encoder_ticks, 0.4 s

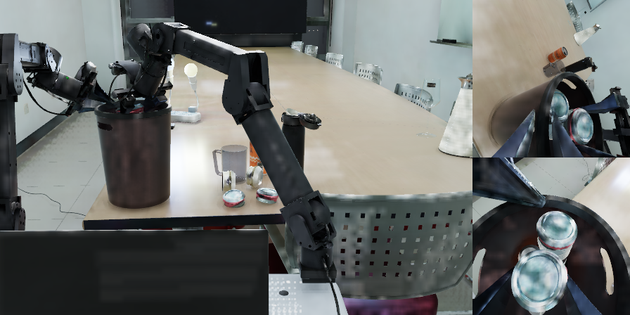R joints 49 126 140 -63 3 2, 376 109 238, 45 45 -78, 71 -71 0, 53. L joints 3 105 97 -48 56 0, 438 190 244, 37 -80 -46, -41 -59 70, 19. Camera -854 -151 488, 96 0 -29, 0 -100 -1
2604,3484,3638,1328,2087,2070,53,2087,3244,3154,1501,2683,2044,19

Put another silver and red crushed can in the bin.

2603,3492,3635,1328,2067,2063,68,2087,3244,3154,1501,2683,2044,15
